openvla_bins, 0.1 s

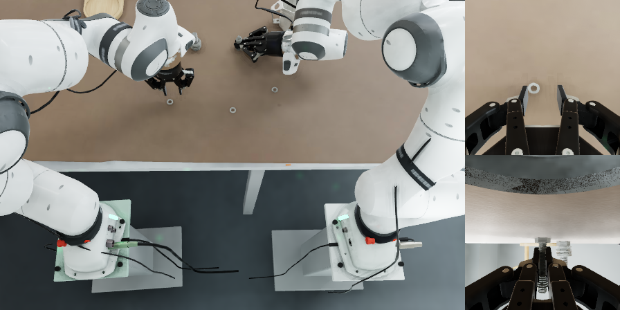R 20 -361 1182, -86 -16 49, -36 87 -35, 10. L -179 -192 1087, -3 37 93, 100 -8 6, 42. Camera 985, 2 -37 -93

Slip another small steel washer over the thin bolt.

128 128 128 128 128 128 0 128 129 130 128 128 128 123
